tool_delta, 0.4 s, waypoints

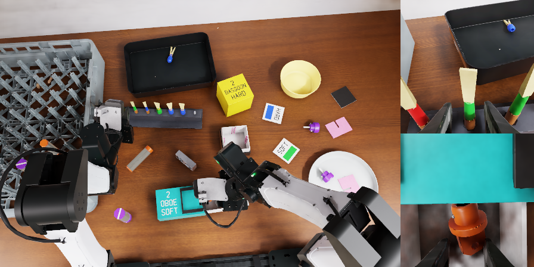R 37 895 165, -40 92 -1, -12 -4 99, 28. L -233 855 401, 12 34 93, 99 0 -13, 27. Camera 915, -1 93 36, 100 1 0

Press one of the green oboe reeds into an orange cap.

R501500500503501500501 L500500500500500500499
